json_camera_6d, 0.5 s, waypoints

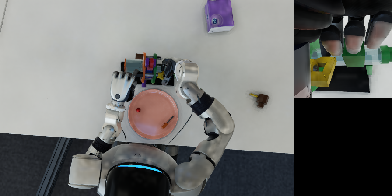R 62 -75 792, -34 59 73, 1 78 -63, 51, tips -17 -64 127, -16 -130 125, -1 -82 78, 13 -84 74, 29 -88 66. L -35 -80 786, 66 -49 57, 1 -75 -66, 18, tips 22 76 131, 19 106 131, 20 80 83, 32 82 74, 44 86 63. Camera 899, 0 -12 -99
{"right": {"position": [0.062, -0.075, 0.792], "rotation": [0.939, 0.211, 0.272, 0.008, 0.777, -0.629], "gripper": 0.051, "thumb": [-0.017, -0.064, 0.127], "index": [-0.016, -0.130, 0.125], "middle": [-0.001, -0.082, 0.078], "ring": [0.013, -0.084, 0.074], "little": [0.029, -0.088, 0.066]}, "left": {"position": [-0.035, -0.080, 0.786], "rotation": [-0.749, -0.443, 0.492, 0.009, -0.750, -0.662], "gripper": 0.018, "thumb": [0.022, 0.076, 0.131], "index": [0.019, 0.106, 0.131], "middle": [0.020, 0.080, 0.083], "ring": [0.032, 0.082, 0.074], "little": [0.044, 0.086, 0.063]}}

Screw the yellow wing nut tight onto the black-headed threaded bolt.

{"right": {"position": [0.066, -0.076, 0.793], "rotation": [0.910, 0.033, 0.414, -0.001, 0.997, -0.077], "gripper": 0.055, "thumb": [-0.017, -0.065, 0.127], "index": [-0.016, -0.130, 0.125], "middle": [-0.001, -0.082, 0.078], "ring": [0.013, -0.084, 0.073], "little": [0.029, -0.088, 0.066]}, "left": {"position": [-0.036, -0.081, 0.786], "rotation": [-0.745, -0.445, 0.497, 0.010, -0.753, -0.658], "gripper": 0.000, "thumb": [0.021, 0.075, 0.132], "index": [0.019, 0.106, 0.131], "middle": [0.020, 0.080, 0.082], "ring": [0.032, 0.082, 0.074], "little": [0.044, 0.086, 0.063]}}
